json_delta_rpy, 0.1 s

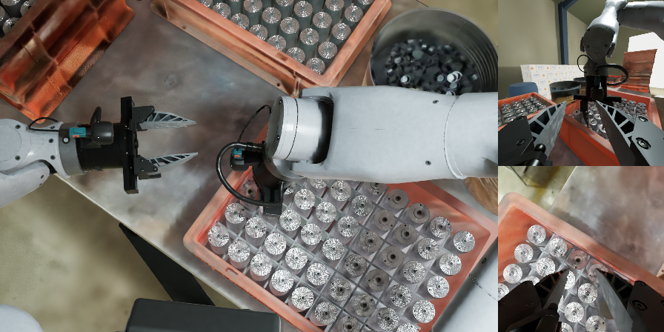R 307 -24 118, -2 23 -97, 100 4 -1, 41. L 330 84 236, 22 -98 -1, -98 -22 0, 47. Camera 69 -32 999, 29 3 -96, 11 -99 0

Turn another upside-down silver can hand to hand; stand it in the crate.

{"right": {"position": {"x": 4.6, "y": -5.5, "z": 0.0}, "rotation": {"roll": -1.4, "pitch": -0.1, "yaw": 0.6}, "grip": 0.51}, "left": {"position": {"x": 2.1, "y": -5.1, "z": -0.1}, "rotation": {"roll": -0.1, "pitch": 0.0, "yaw": -0.3}, "grip": 0.61}}
